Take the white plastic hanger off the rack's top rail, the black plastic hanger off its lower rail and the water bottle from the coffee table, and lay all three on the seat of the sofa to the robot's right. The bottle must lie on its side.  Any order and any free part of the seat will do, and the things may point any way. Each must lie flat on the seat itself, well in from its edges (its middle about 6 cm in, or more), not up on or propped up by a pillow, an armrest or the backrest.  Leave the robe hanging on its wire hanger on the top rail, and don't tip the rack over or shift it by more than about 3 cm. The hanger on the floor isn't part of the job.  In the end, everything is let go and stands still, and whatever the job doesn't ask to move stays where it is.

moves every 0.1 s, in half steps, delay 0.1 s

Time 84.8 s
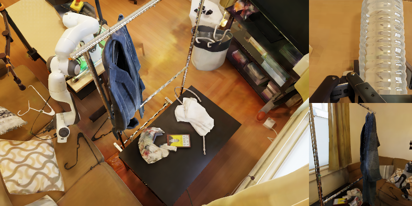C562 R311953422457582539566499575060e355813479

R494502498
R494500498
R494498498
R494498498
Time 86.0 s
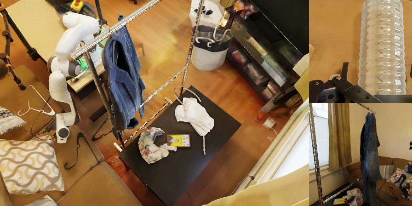C562 R310953421457582539566499575089e355814480

hold
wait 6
R509476493
R518454485
R525432477
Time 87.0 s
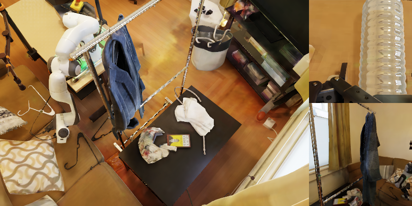C562 R311952420457582538566500575089e355813479

R533416480
R535396487
R534384493
R531366503
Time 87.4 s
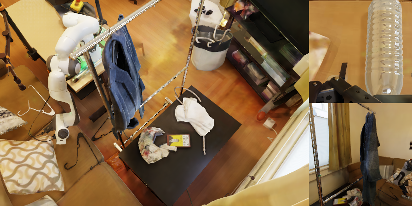C562 R314941414456582537565501576089e357804477

R526352510
R521348518
R519348524
R517352530
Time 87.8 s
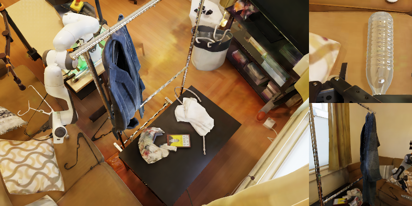C562 R315921411456582537566501575089e357788477

R516358531
R516400531
R514440531
R512474530
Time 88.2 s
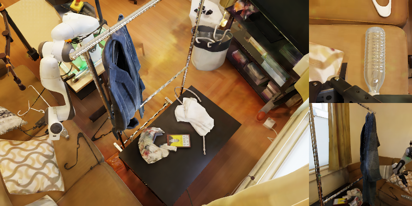C562 R316904412456581538566501575089e358774478

R510494525
R508500520
R508498514
R507496509
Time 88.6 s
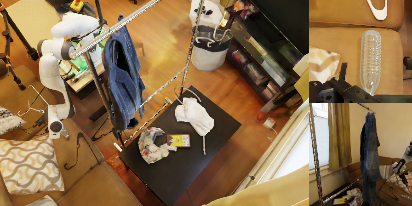C562 R316904414456581539566500575089e358772479

R506494507
R506494507
R506494507
R506494507
R506494507
R506494507
R504494506
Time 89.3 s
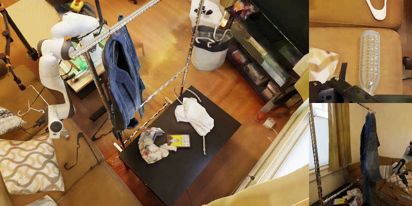C562 R317904415457581539567499575089e357771479

R503494503
R502496501
R501498498
hold
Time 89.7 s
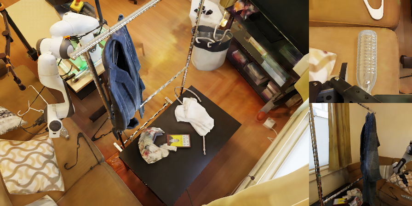C562 R318903416458582540567498574089e357770480

R497504497
R495504496
R495502496
R495502496
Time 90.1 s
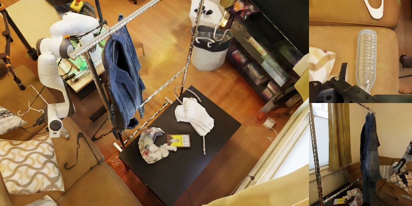C562 R318903415458582539566498575089e357769480

R495502496
R495502496
R494502498
R496502499
R496502499
R496502499
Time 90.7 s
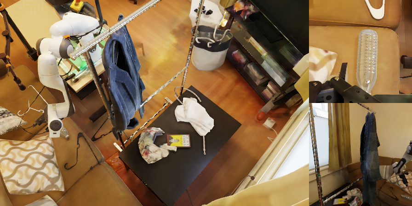C562 R317903415458582539566499575089e357769480

hold
hold
hold
hold
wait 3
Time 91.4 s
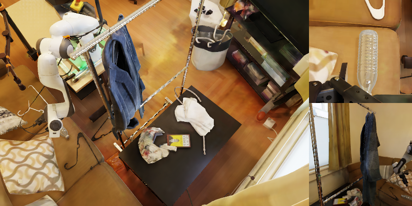C562 R317903415458582539566499575089e356769480

hold
hold
hold
hold
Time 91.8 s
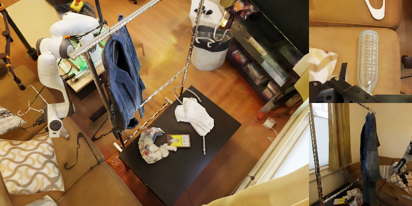C562 R317903415457582539567499575089e356769480

done
